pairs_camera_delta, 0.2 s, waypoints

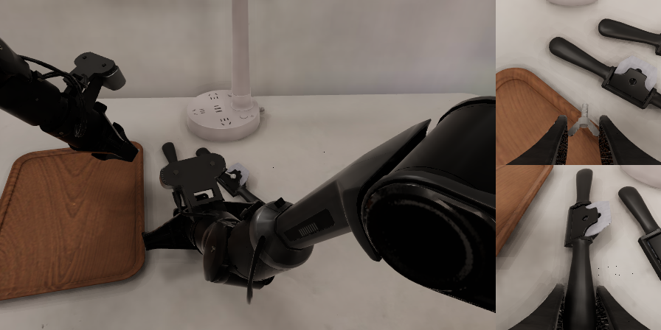R -80 71 628, -32 -9 94, 93 -23 29, 22. L -190 -24 645, 42 34 84, 77 36 -53, 21. Camera 468, 0 -77 -64

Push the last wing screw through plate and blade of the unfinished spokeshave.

R: position x=+0 y=+0 z=+0 rotation rx=+0.0 ry=+0.0 rz=-0.1 grip=-5 | L: position x=+23 y=+5 z=-7 rotation rx=-3.5 ry=+4.5 rz=+11.8 grip=-7
